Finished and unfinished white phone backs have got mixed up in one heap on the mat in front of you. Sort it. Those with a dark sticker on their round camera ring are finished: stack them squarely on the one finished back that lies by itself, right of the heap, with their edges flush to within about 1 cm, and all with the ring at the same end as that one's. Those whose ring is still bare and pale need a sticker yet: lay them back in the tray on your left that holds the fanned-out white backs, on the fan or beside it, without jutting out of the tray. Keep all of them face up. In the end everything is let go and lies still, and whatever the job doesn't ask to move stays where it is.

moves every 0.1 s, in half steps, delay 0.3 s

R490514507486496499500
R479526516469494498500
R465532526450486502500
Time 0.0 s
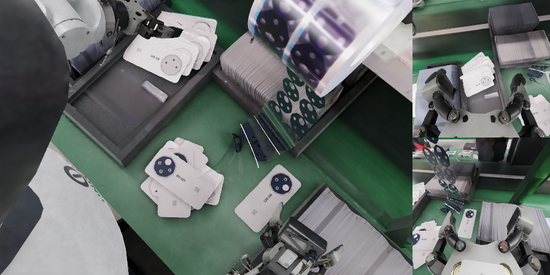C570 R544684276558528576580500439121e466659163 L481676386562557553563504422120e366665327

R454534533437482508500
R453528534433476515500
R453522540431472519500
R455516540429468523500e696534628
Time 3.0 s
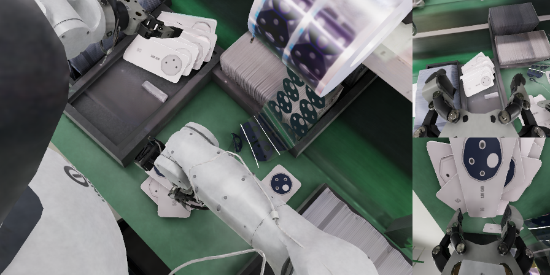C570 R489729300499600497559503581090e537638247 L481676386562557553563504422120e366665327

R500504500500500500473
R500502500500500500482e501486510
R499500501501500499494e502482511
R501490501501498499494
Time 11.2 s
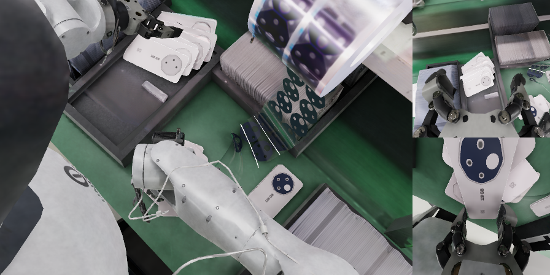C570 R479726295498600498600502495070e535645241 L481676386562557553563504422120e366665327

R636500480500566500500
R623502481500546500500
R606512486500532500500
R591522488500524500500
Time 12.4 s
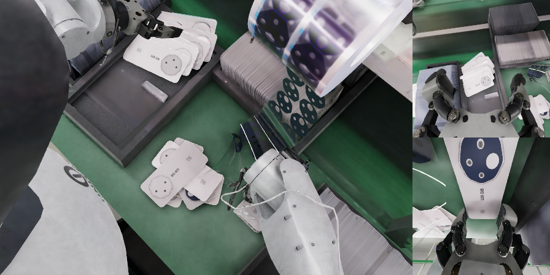C570 R526732290498600500569502428070e541647216 L481676386562557553563504422120e366665327

hold
R499500501500500500514 L499508487507508510500
R497500500500500500512 L501516475515516519500
R499500499500500500509 L503526452522532537500
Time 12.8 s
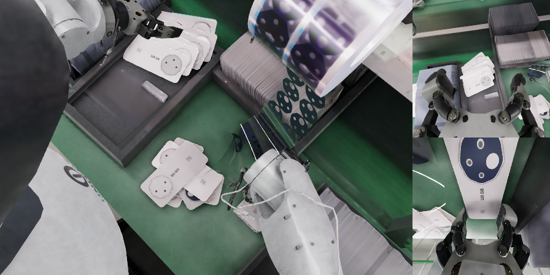C570 R527733290498600500569501428070e541647216 L481676386562557553563504422120e365665327

R500498500 L503534438527542548500
R501480499503490497500 L504536432528548555500
R501462499504480496500 L505538428525552558500
R504430502509456489500 L507536430521558556500
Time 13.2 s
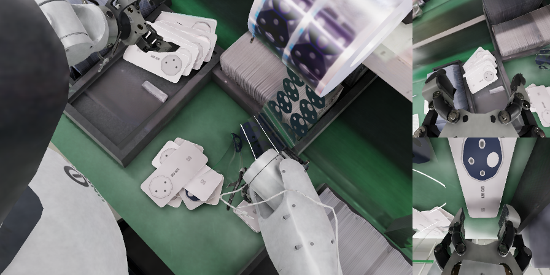C570 R526733290498600500569502428081e542646216 L481681379559563551548524416120e364662332

R504408502515438484500 L506534432517560555500
R507392499519460480500e522450453 L505536437514560555500
R510390493524488479500e512462444 L506536435511562552500e565478552
R523414469524498481500 L506536435506566548500e566464559
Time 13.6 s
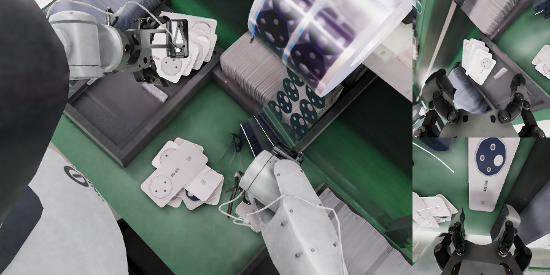C570 R526723290502600505584501445081e544641213 L480691363548577542498548413120e370657343

R541438441522500483500 L503536441503568548500
R545470433515502487500 L504536445502568544470
R536490441509500492500 L504536448502572541470e581440551
R517500466 L503538444498574537479e578454532
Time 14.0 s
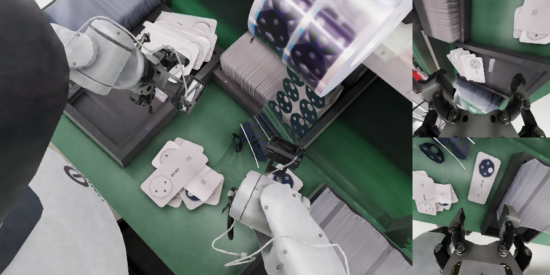C570 R529705285514597521589497455081e547632200 L479700347532591526442541429120e382652352

R505502485 L503540441494576532495
Re496510496 L503542438493576528500
Re495512497 L504544432492576524500e616374536
L502544442498580515500
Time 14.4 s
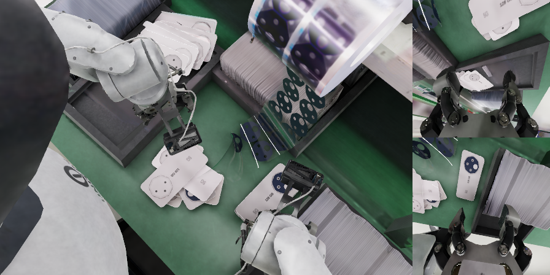C570 R535702276519594526589495454081e544628186 L478708334515598512406518470091e398641361

L498546450504588510500e636356496
L493548450507590507500e619400474
L491548449507588505500e600442461
L491538460504564504500
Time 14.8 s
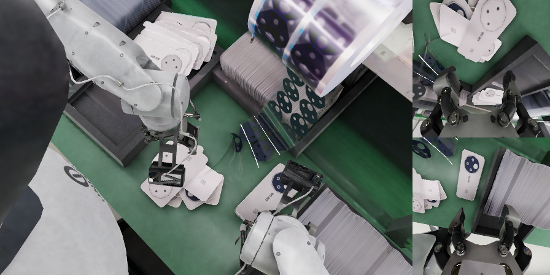C570 R535702276519594526589495454081e543629185 L478716319507600499402507520091e417625364

L496526471503540503500
L501512489501518501500
L500504497e518482490
L501500504e512482495
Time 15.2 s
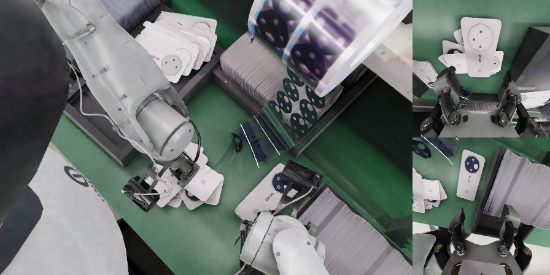C570 R535702276519594527589495454081e543629185 L476724311504600498423504564091e433614360

L501500504
hold
hold
hold
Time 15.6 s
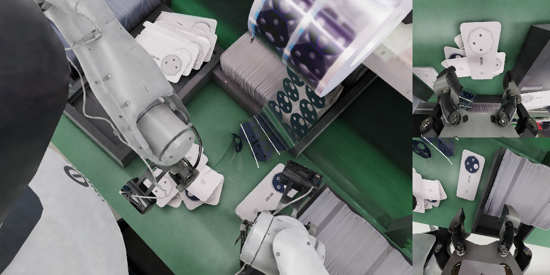C570 R535702276519594527589495454081e543629185 L476725310503600499429503570091e437612357

L500520500
L500540500
L496548498e528506477
L496542498e533496473
L498528504
L500520506
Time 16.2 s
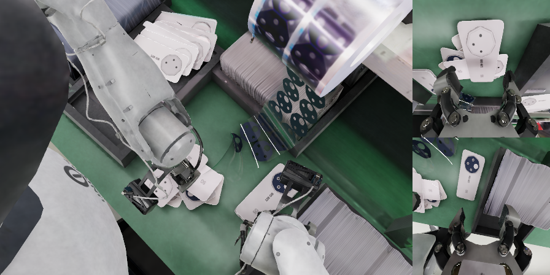C570 R535702276519594527589495454081e543629185 L477730309504600498428504570091e439614356

L499514499e519488483
L497510500e524480481
L500504506504502499473
L500502506501500499473
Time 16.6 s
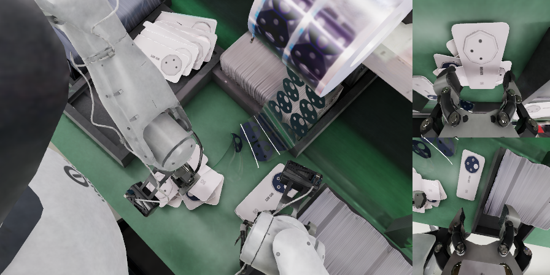C570 R535702276519594527589495454081e543629185 L476736309504600498428504570091e443614352

L500500500500500500482
L494502505501500501494e515482487
L494492505501500501494e515472487
L494482505501502501494
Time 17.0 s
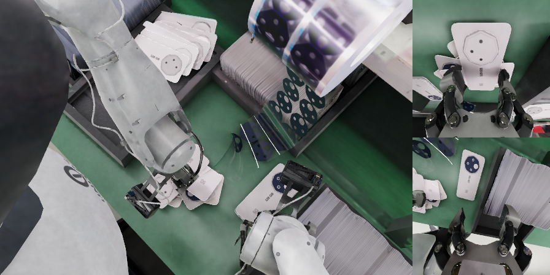C570 R535702276519594527589495454081e543629185 L477736309505600499429504570071e446611350

L499484501500500500504
L500492497
L502498496
L503498497
